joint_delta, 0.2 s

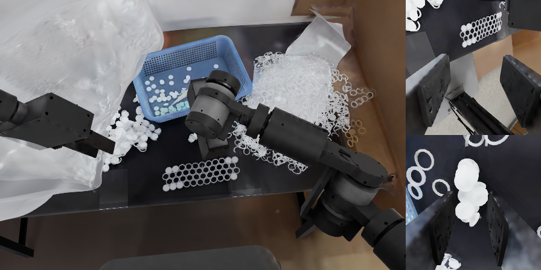R joints 159 -113 23 43 49 -85 -39, 471 -38 24, 17 13 -98, -97 -14 -19, 25. L joints -134 -81 121 -106 -70 106 -52, 383 161 189, -9 -62 -78, -19 -76 62, 42. Camera 66 -6 868, 43 -4 -90, -10 -100 0

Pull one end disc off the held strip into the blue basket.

R492515500544491494496475 L484490502529495502511499
